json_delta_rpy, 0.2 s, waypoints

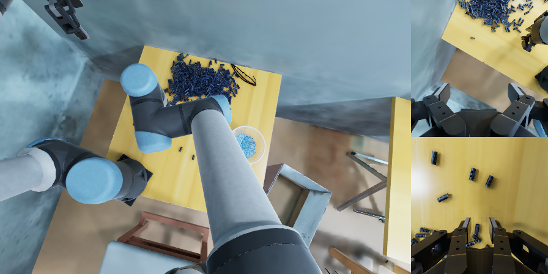R 262 228 47, 0 0 -100, -38 92 0, 27. L 311 430 340, 0 2 -100, -66 -75 -1, 85. Camera 167 -12 719, 17 12 -98, 54 -84 -1

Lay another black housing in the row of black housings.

{"right": {"position": {"x": 18.0, "y": 1.4, "z": -2.3}, "rotation": {"roll": 0.0, "pitch": 0.0, "yaw": -8.8}, "grip": 0.19}, "left": {"position": {"x": 0.1, "y": 0.0, "z": 0.2}, "rotation": {"roll": 0.0, "pitch": -0.1, "yaw": 0.0}}}
